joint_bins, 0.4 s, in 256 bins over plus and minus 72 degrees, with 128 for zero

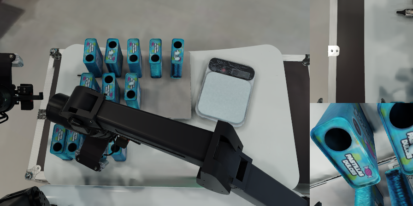R joints 70 142 137 -84 15 -85, 209 132 143, 20 -9 -97, 43 90 1, 44. L joints 19 68 47 -39 8 17, 282 373 180, 46 1 -89, 1 -100 -1, 44. Camera 0 1 872, 36 5 -93, 3 -100 -4

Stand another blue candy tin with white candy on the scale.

114 119 116 136 108 194 128 128 128 128 128 128 128 124
